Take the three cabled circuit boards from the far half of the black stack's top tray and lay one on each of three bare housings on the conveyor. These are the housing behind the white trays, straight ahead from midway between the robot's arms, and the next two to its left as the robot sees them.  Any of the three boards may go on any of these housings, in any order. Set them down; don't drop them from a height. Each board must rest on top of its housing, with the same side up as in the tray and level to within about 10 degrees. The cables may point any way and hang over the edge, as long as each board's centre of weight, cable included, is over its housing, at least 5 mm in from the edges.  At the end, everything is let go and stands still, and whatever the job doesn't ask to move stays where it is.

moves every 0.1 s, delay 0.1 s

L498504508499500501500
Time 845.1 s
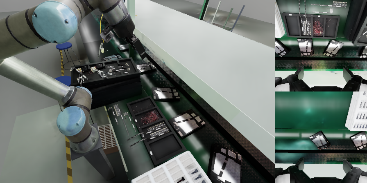C546 R606572166544588519460500592088 L506571381543588520458500591088

L495508515499500503500
L491517533498500505500
L488523543497500507500
L484530557496500509500
L482532561495500510500
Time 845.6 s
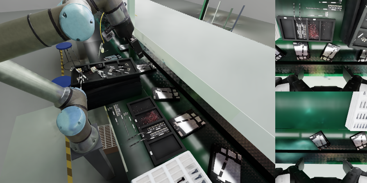C546 R606572166544588519460500592088 L503577393537591518458500591088

L481534565495500510500
L481534565495500510500
L481534565495500510500
L481534565495501511500
L481534565495500511500
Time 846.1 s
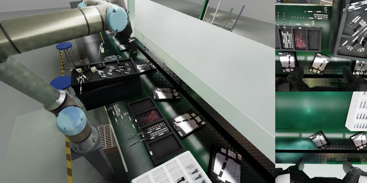C546 R606572166544588519460500592088 L494593421522597510458500591088

L481534565495501511500
L482533562495500510500
L482532560495500509500
L485526550496500508500
L487522543497500507500
